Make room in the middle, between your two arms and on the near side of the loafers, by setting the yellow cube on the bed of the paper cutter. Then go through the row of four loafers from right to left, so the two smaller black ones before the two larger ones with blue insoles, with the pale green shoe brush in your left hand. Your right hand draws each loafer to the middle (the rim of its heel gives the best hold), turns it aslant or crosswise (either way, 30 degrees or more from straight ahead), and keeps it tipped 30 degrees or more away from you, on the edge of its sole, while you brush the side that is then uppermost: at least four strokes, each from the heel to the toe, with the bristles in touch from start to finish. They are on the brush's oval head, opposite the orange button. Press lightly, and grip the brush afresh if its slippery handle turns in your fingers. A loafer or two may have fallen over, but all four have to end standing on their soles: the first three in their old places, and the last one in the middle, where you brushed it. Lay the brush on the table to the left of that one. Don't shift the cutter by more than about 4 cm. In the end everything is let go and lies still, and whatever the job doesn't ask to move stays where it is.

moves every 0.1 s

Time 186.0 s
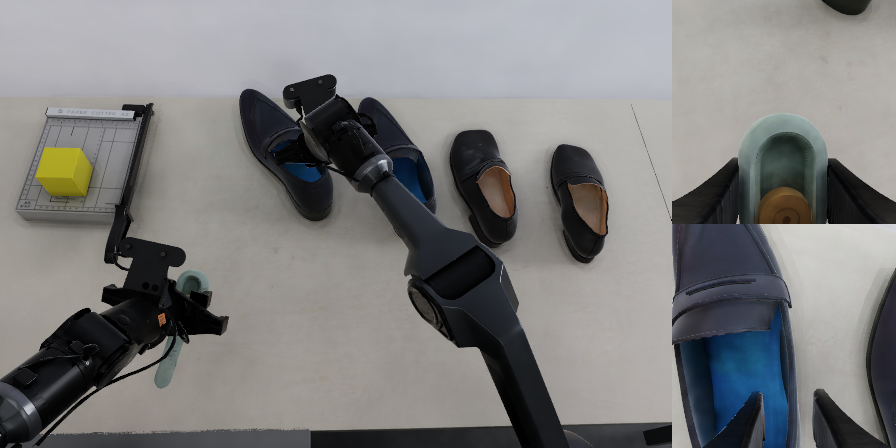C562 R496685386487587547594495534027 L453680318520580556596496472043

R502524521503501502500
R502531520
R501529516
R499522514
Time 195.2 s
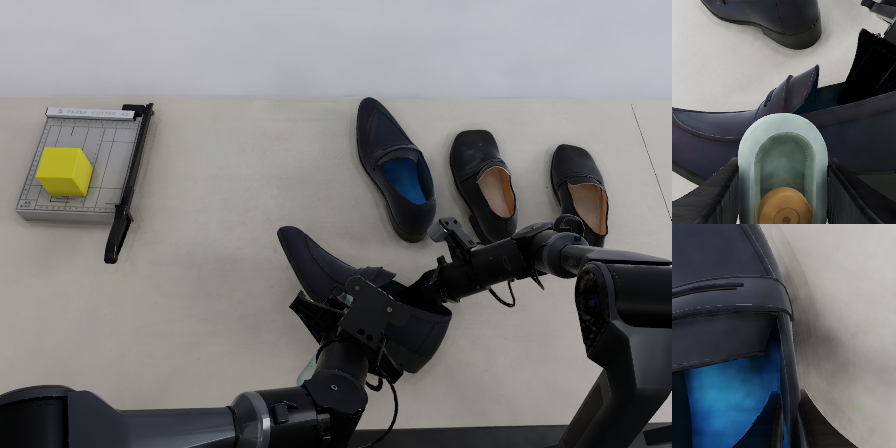C562 R531701324421560489549574545006 L511677312519570569581529449043

R497501491498497501494 L497498502
R499501495 L497498502
R501501498 L497499502
L497499502
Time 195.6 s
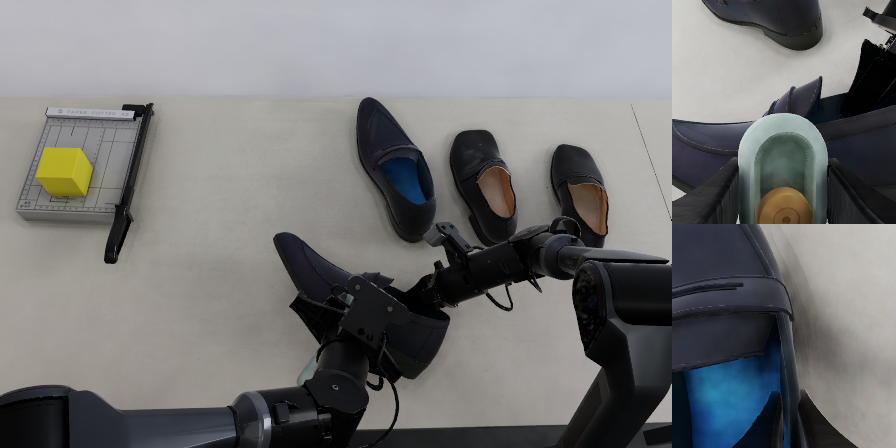C562 R530701323420558487548576544006 L511677312518570569581530449043

L497499501
L498499501
hold
hold
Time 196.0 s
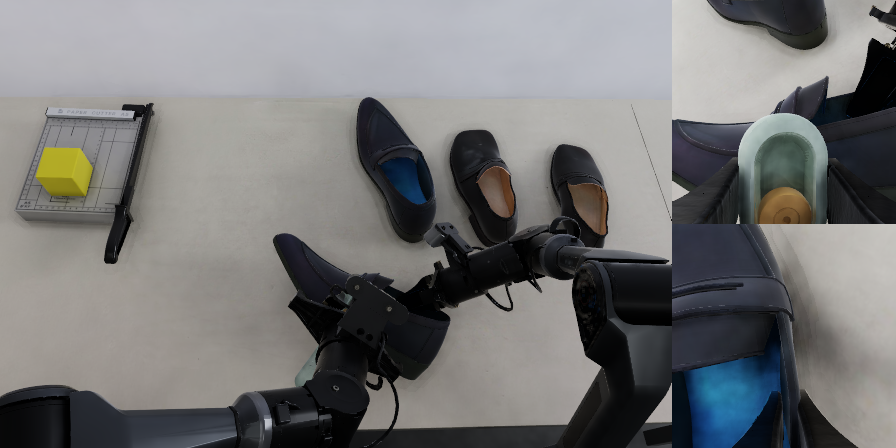C562 R530701322420558486548576544006 L510677313517569570581531450043

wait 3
R501500501 L513503493503503501490
R500501501499501499494 L526507486505506502490
R499502501 L533508482506507502490
R500502501 L535509480507507502490
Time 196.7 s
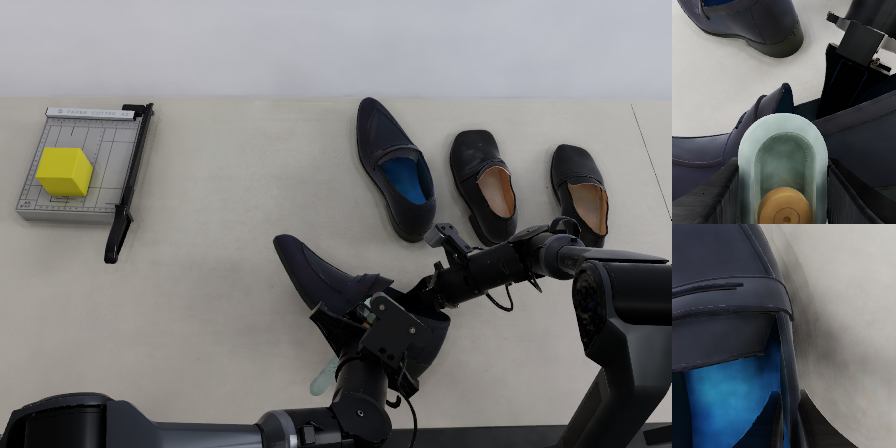C562 R530701322420559486548576544006 L517679309519567572577535447043

R500502501 L535509480508507502490
R500502501 L533508482507507502490
R500502502 L532513485506506504490
R500502501 L531518487505506506490
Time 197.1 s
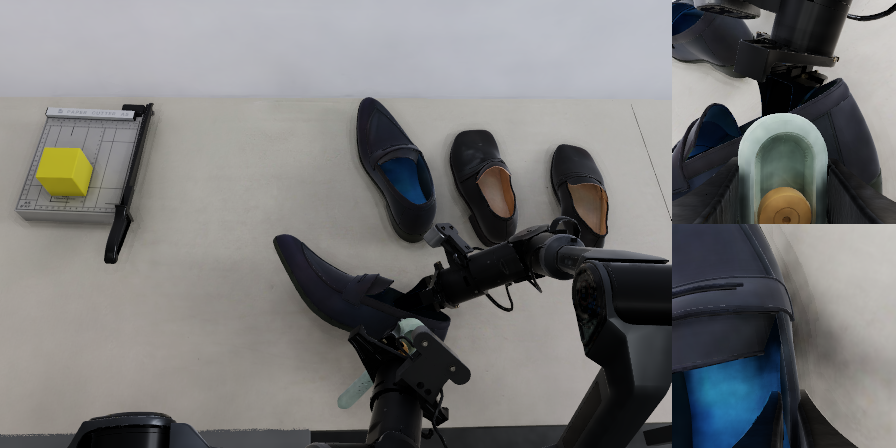C562 R530701322420559486548576544006 L530683302524561575571542443043

R500502501 L528521490505505507490
R500502502 L516519498503504505490
R500501501 L505517507501502502490
R500501501 L490501516499499496490
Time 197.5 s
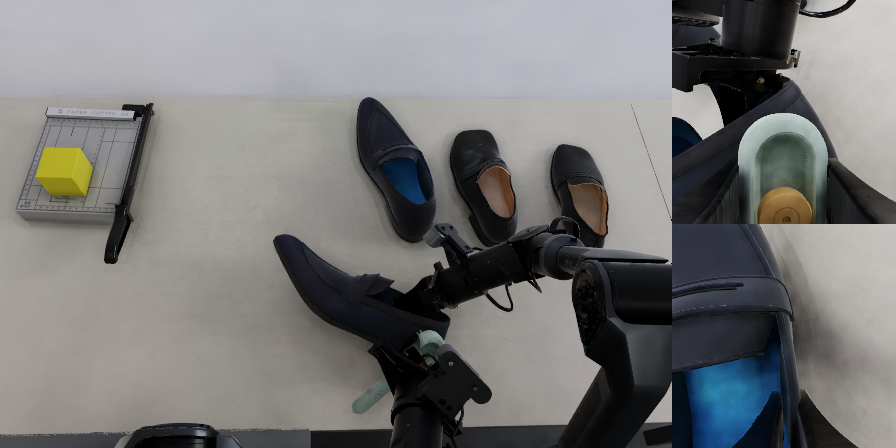C562 R530701322420559486548576544006 L536688301525560576566547441043

L479492523498497492490
L479492522498497494490
L471491529498493496490
L464492533497491497490
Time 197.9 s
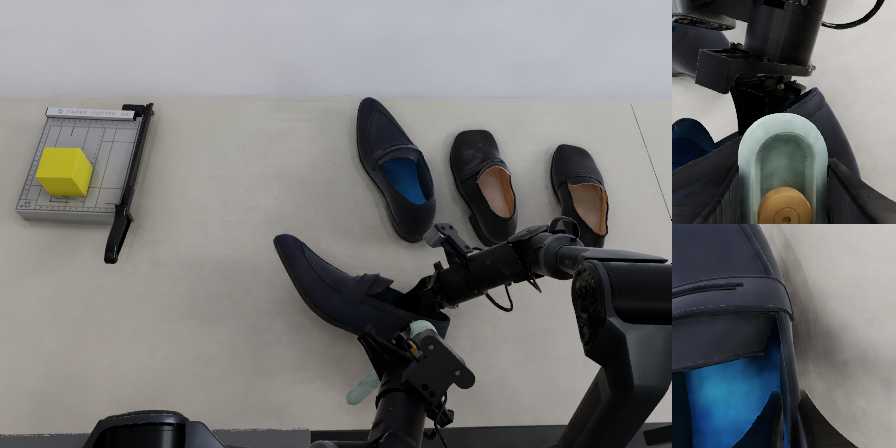C562 R530701322420559486548576543006 L533686303530560574569540440043

L457495535496489498490
L454498535495489499490
L451501530492489500490
L449504525490489501490
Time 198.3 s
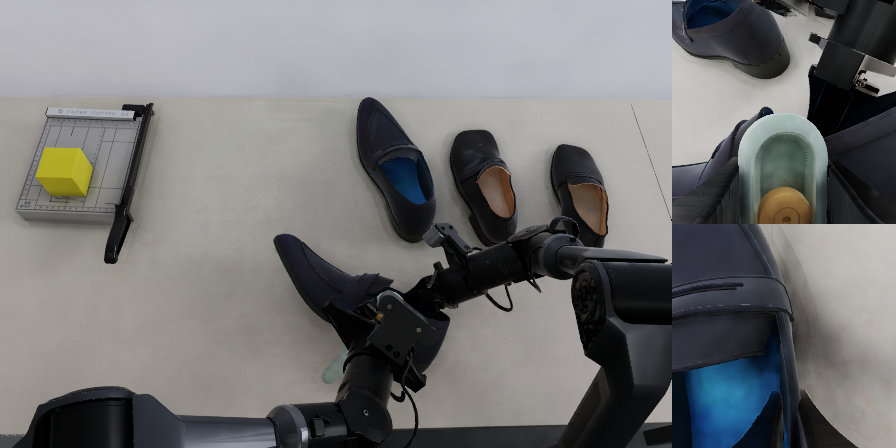C562 R530701322420559486548576543006 L520682314525563574577533445043

L449507522488489501490
L450509521488490501490
L451511521487490501490
L445513525488488503490
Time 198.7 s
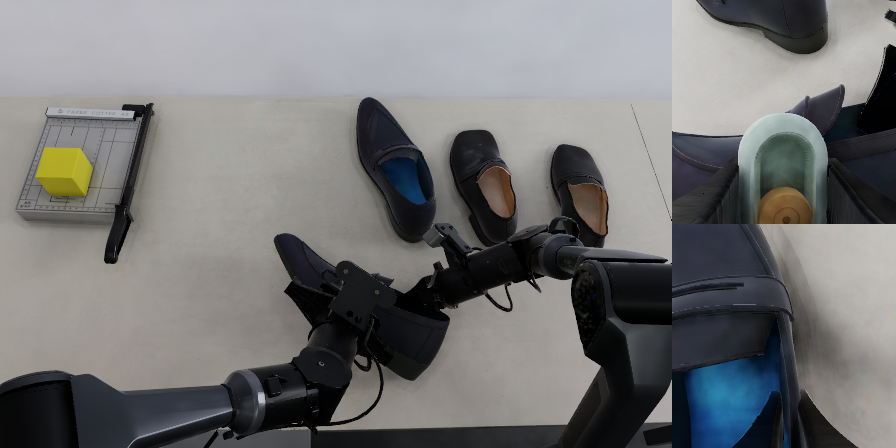C562 R530701322420559486549576543006 L507681320521571568582525449043

L446512527489488502490
L453511526490490500490
L459509528491491499490
L463507531492491498490
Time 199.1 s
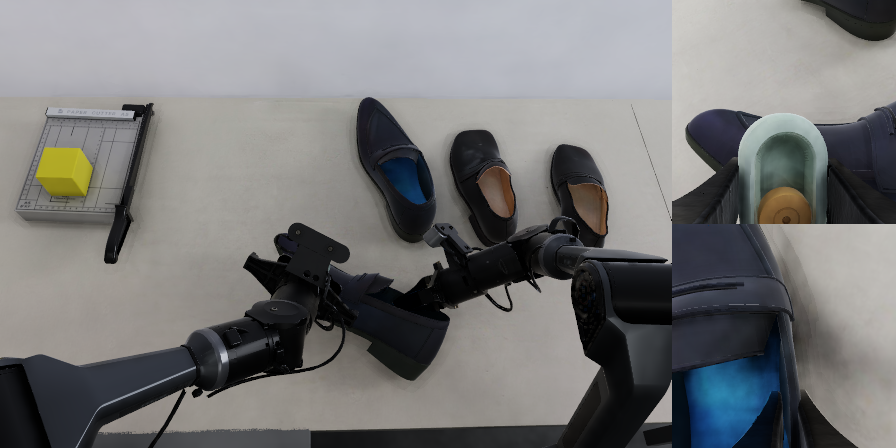C562 R530701322420559486549576543006 L495682328515576564588520456043

L474507521495494499490
L475510521495494499490
L476512524494493499490
L483511518494495498490
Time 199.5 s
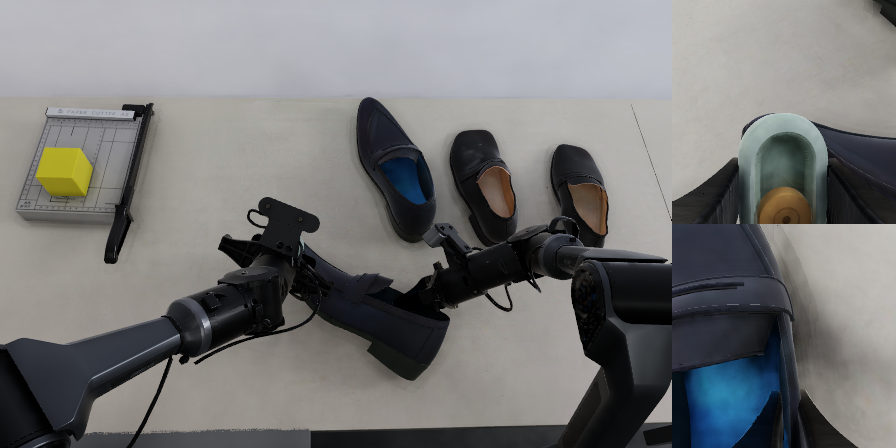C562 R530701322420559486548576543006 L484683337510579561592517464043

L490498507496498499490
L496485497
L510484485501503501490
L521485477504505501490
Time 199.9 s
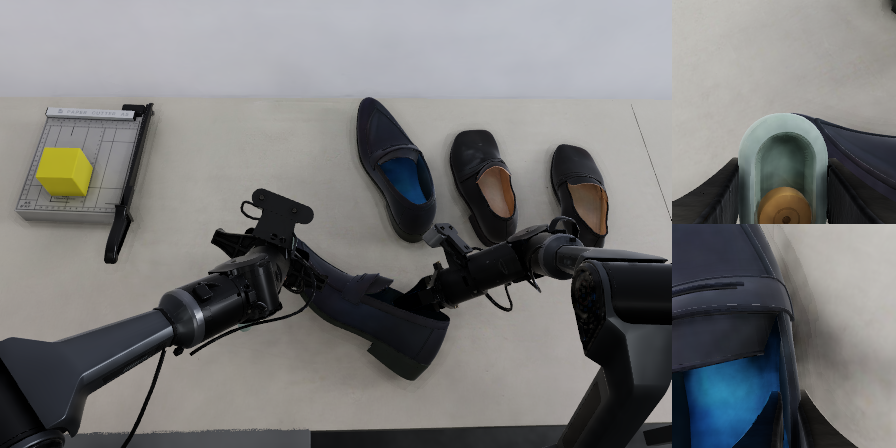C562 R530701322420559486548576544006 L483682337508580559592517464043

L525491477505505500490
L528493476506506500490
L527494473506506500490
L522496476505505501490
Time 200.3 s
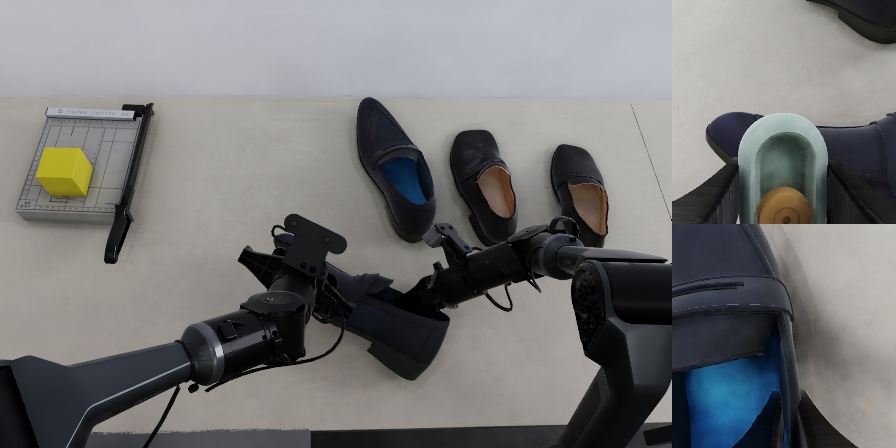C562 R530701322420559486548576544006 L494678328513576564588521457043

L523497475505505501490
L522498476505505502490
L522499477505505502490
L515499486503503501490
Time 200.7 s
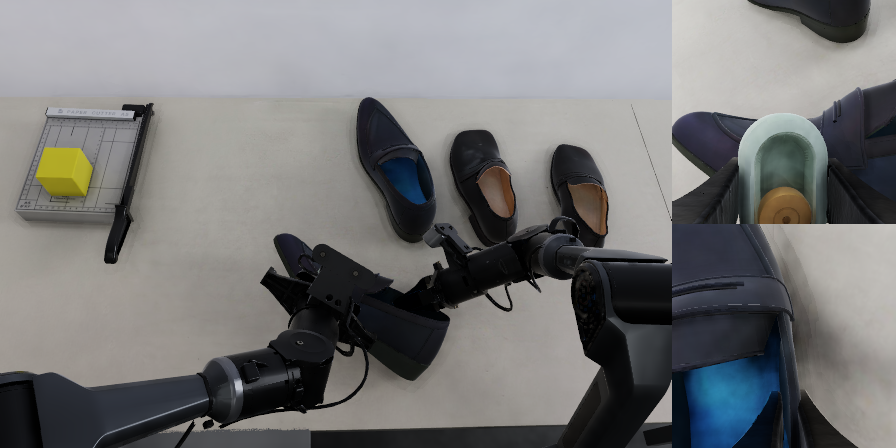C562 R530701322420559486548576544006 L501678321515573567585526453043

L513498489502503501490
L512498490502502501490
L511499490502502501490
L510499490502502500490
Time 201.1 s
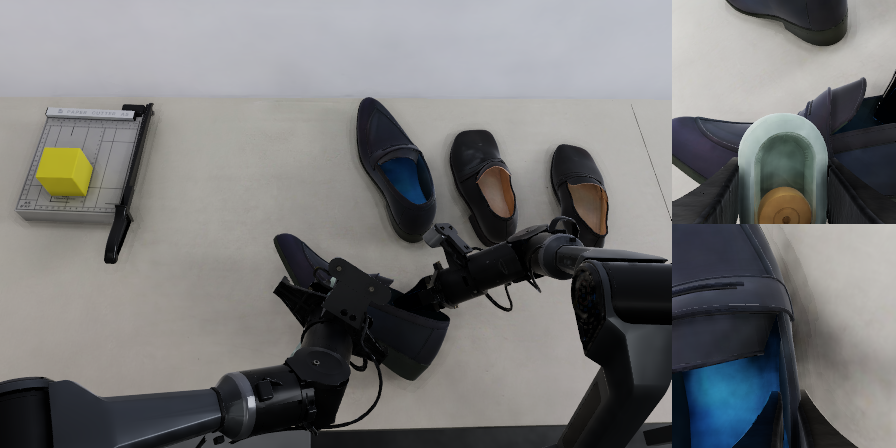C562 R530701322420559486548576544006 L506677317516571568582529451043

L508499492
L507499494502501500490
L507500495
L507500494501501501490
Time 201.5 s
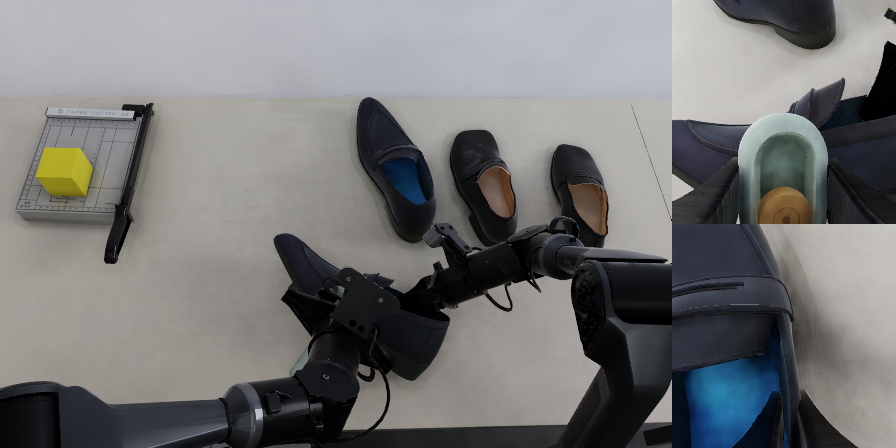C562 R530701322420559486548576544006 L508677315517570570581530450043

L507499494501502500490
L505500496
L502500498
hold
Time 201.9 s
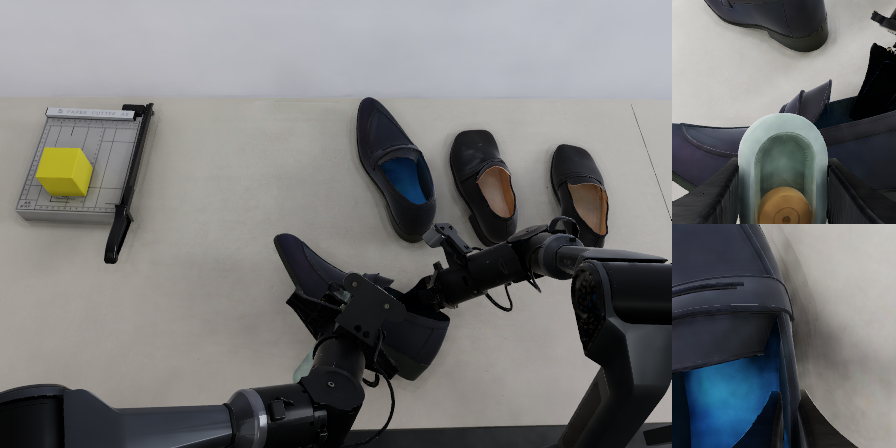C562 R530701322420559486548576544006 L509676313518569570580531449043

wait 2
L513504492503502501490
L525508485505505502490
L532509481506507502490
L535508480507508502490
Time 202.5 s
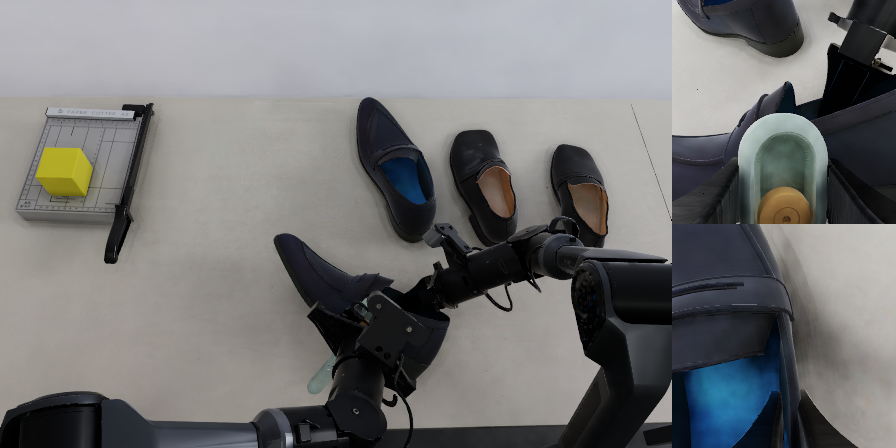C562 R530701322420559486548576544006 L517679309521566572576535446043

L535508480508508502490
L534507481508507502490
L533513484507506504490
L532518487506506506490
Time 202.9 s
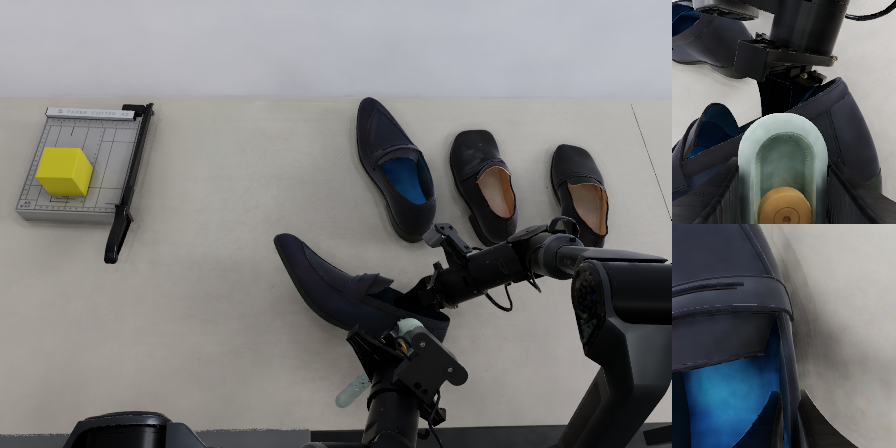C562 R530701322420559486548576544006 L530683302525561575570542442043

L528519489505505507490
L516518498503503505490
L505515506501502503490
L490500516499499497490
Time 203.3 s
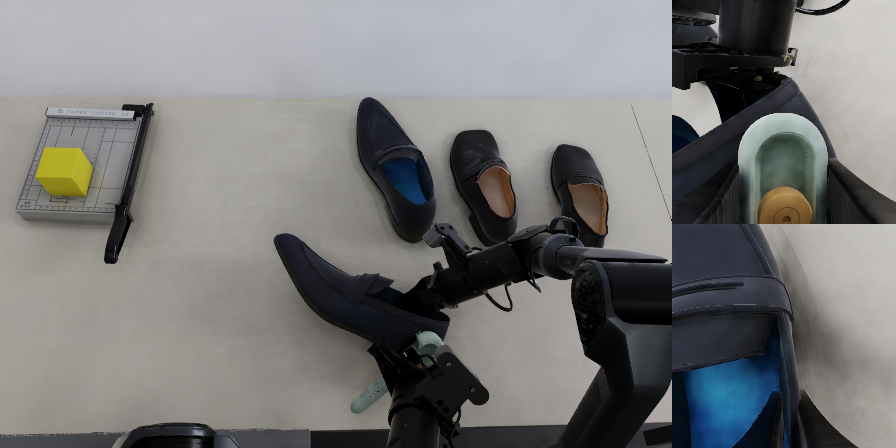C562 R530701322420559486548576544006 L535689300526560576565547440043

L479489523498497493490
L469487531497494492490
L461486537497491494490
L457491538496489497490
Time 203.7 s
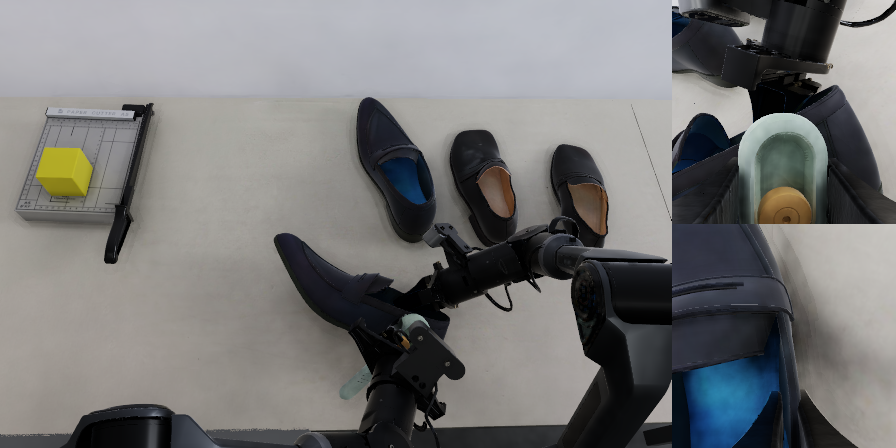C562 R530701322421559486548576544006 L529684307529560574571538441043

L456495535495489499490
L453500530492490500490
L451503524490490501490
L451505521488490501490
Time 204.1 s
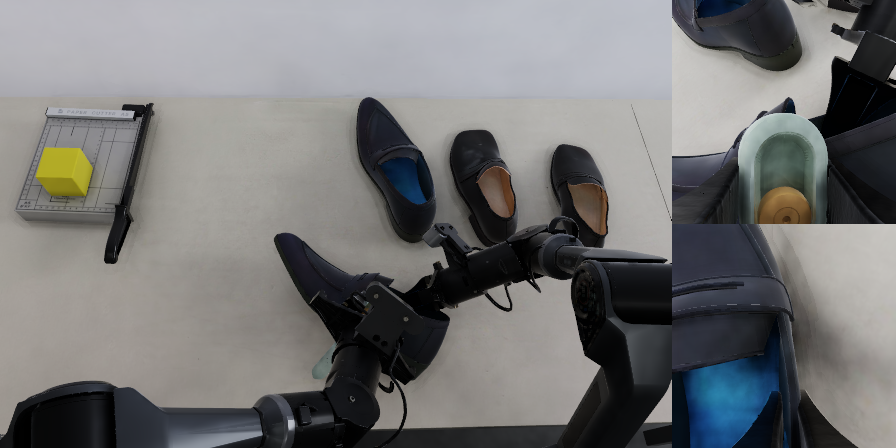C562 R530701322421559486549576543006 L516682315524565572578532445043

L452507521488490501490
L452509522488491501490
L446511525488489502490
L450510526489489501490
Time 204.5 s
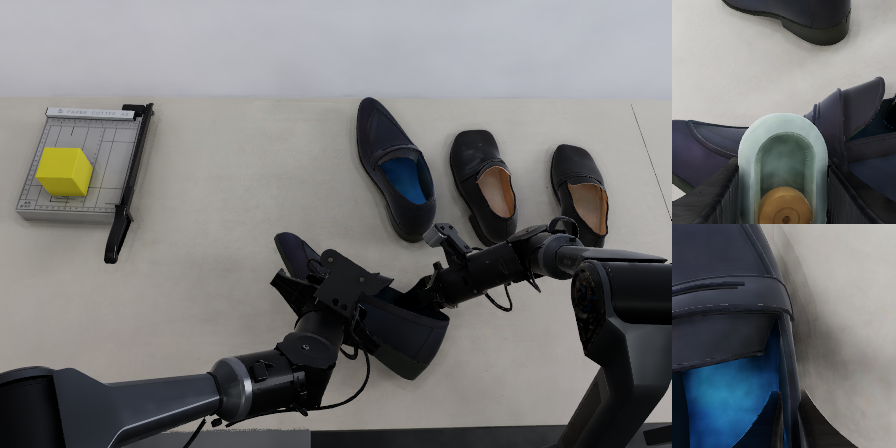C562 R530701322420559486549576543006 L503682322519573566583524450043

L455509526490490500490
L461507529492491499490
L463506532493491498490
L465509532493491498490
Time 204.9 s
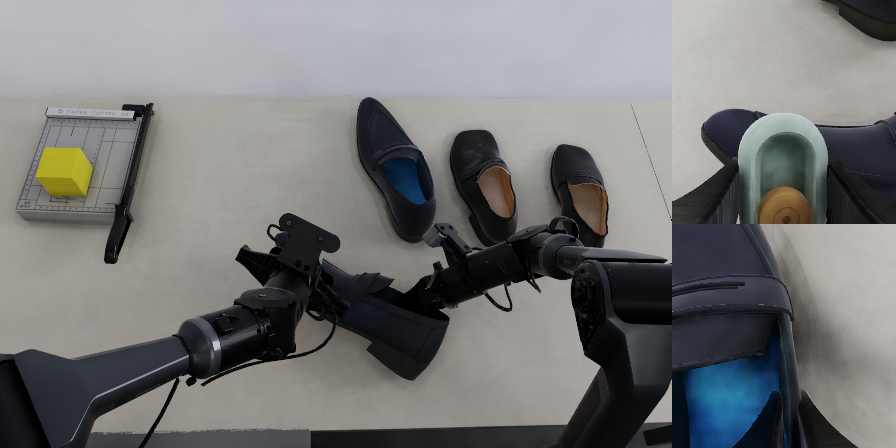C562 R530701322420559486549576543006 L490682332514577562589518458043

L467512533493491499490
L479510523495494499490
L491497509497498499490
L497484498
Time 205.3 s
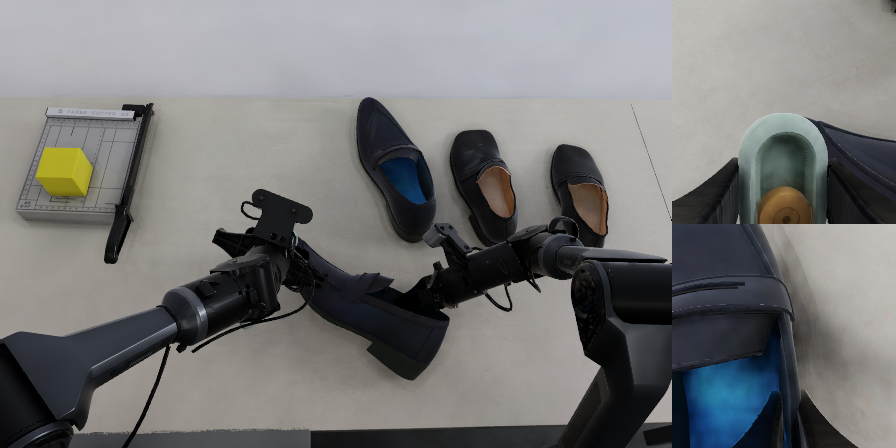C562 R530701322420559486548576544006 L483683338509580559592516464043

L509483485501503501490
L519484475503505501490
L527489467505507501490
L519493477504505500490
